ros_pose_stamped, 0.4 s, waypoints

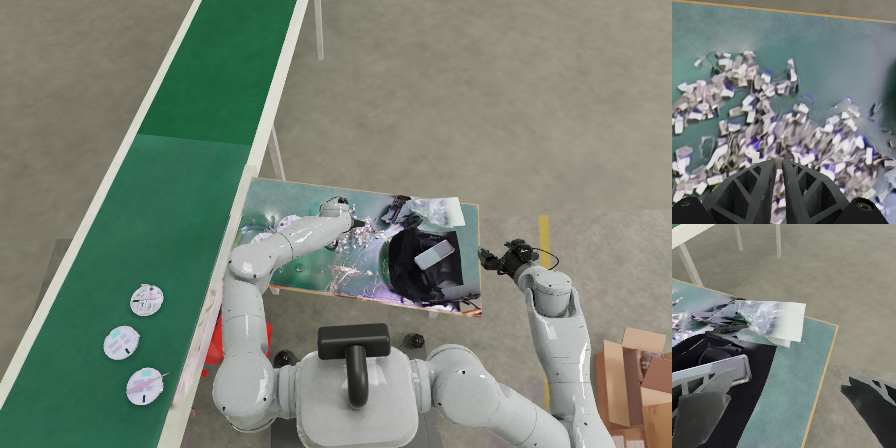R 389 -442 219, 80 15 -58, 16 -99 -3, 79. L 588 -23 48, 44 -17 -88, -19 -98 10, 4. Camera -105 27 1299, 49 -1 -87, -5 -100 -2
right_pose: {position: {x: 0.3894, y: -0.4416, z: 0.2194}, orientation: {x: -0.885, y: -0.066, z: -0.457, w: 0.048}}
right_gripper: {position: 0.0788}
left_pose: {position: {x: 0.5881, y: -0.0235, z: 0.0475}, orientation: {x: 0.966, y: -0.081, z: 0.234, w: 0.069}}
left_gripper: {position: 0.0037}

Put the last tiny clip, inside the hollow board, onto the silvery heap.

right_pose: {position: {x: 0.3892, y: -0.4415, z: 0.2191}, orientation: {x: -0.885, y: -0.066, z: -0.458, w: 0.048}}
left_pose: {position: {x: 0.5886, y: -0.0252, z: 0.0409}, orientation: {x: 0.966, y: -0.082, z: 0.234, w: 0.069}}
left_gripper: {position: 0.0000}
